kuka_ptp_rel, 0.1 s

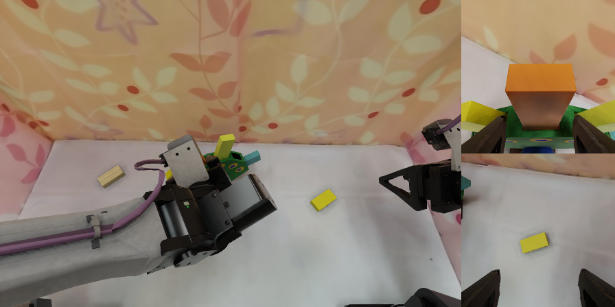R joints -19 56 46 -57 -30 -24, 227 -301 190, 50 36 -79, 26 -93 -26, 58. L joints -64 97 57 -27 -58 -80, 277 64 153, 85 18 -49, 34 -91 26, 49. Camera 53 3 574, 52 -1 -86, -1 -100 0

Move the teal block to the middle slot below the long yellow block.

R: GRIP(58.3)
L: PTP_REL {A1 -0.41, A2 -0.20, A3 0.48, A4 -2.11, A5 -0.19, A6 -1.17}
L: GRIP(49.5)
